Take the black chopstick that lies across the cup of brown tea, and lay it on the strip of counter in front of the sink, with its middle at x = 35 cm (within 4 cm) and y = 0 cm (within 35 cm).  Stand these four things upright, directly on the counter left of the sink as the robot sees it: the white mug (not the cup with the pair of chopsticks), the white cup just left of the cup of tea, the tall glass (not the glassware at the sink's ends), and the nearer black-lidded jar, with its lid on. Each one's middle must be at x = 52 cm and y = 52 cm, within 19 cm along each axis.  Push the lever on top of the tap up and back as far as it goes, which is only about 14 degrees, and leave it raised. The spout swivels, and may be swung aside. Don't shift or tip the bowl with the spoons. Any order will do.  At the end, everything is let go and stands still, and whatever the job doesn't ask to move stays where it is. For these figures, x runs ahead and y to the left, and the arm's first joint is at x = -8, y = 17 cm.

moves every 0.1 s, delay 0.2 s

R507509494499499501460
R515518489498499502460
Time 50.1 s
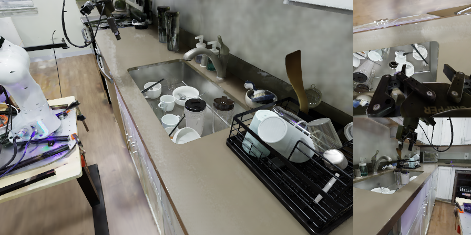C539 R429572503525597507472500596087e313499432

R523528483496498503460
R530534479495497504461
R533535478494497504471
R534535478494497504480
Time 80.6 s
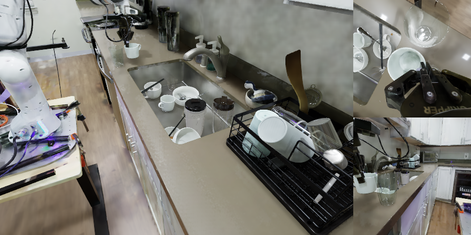C539 R421601561501598480418512556007e364510471

R486505544498501497493
R488506541498502497493
R493506534498501497493
R497510527498501497493
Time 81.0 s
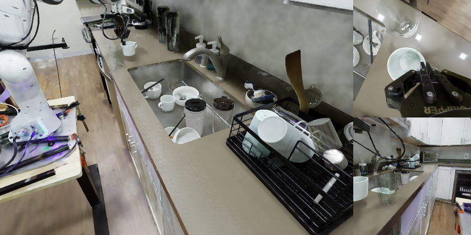C539 R414602573500598480418512556007e365515478

R501514521498501497493
R503515517498501497493
R503514515498501497493
R505513511498500497493
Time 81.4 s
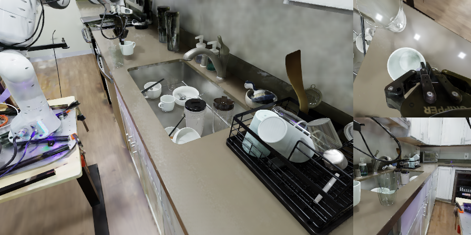C539 R410604580500598480418511557007e366519483

R506512509498500496493
R507512506498500496493
R507512506499500496493
R507513506499500496493
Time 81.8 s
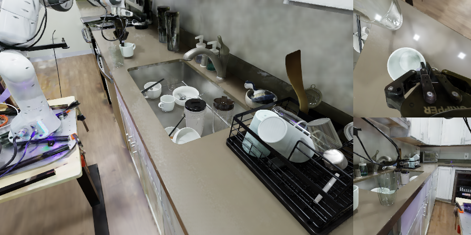C539 R409607582499598479419511557007e367521485

R507511506499500496493
R507509507500500496493
R507507507500500495493
R507506507500500495493
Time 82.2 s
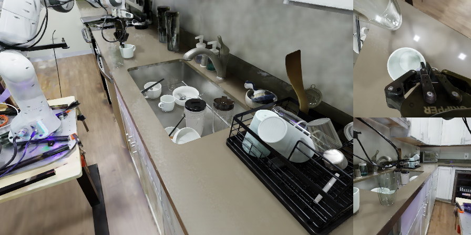C539 R409609581498598478419511557007e367522486

R507505507500500495493
R507505507500499495493
R506505506500499496493
R504503504
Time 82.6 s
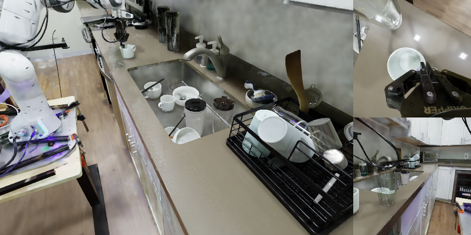C539 R410610582500598478419513557007e367522486

R504501502
R503501501
R502501500
hold
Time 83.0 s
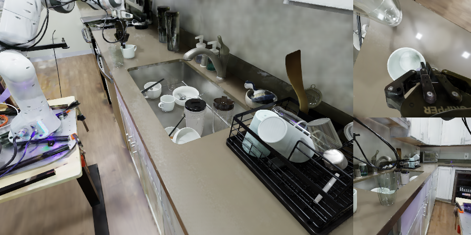C539 R410611583503597478419515557007e367523487

hold
hold
hold
R500501500500500501530
R500501500500500501530
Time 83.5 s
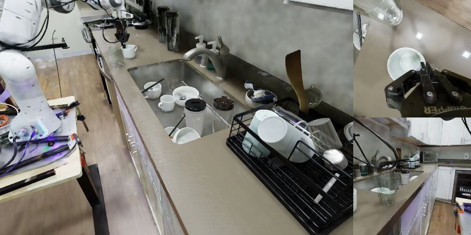C539 R411611583503597478419515557007e367523487

R500501500500500501529
R499500500500500501520
R498487503500500501511
R498474506
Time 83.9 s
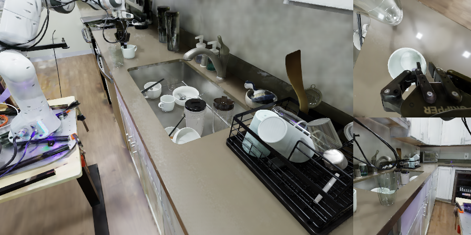C539 R411611583503597478419515557030e367523487

R500462504
R502456502499501501500
R511465489500504502500
R520476477500507503500
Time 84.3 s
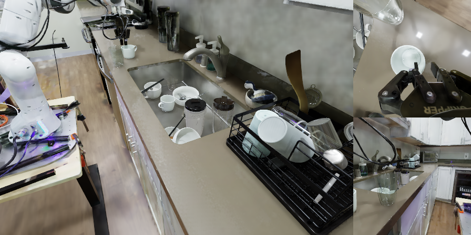C539 R412604585504598479420516558037e367523488

R525486467500509504500
R526491460500510504500
R525493456501510504500
R521495455501510504500
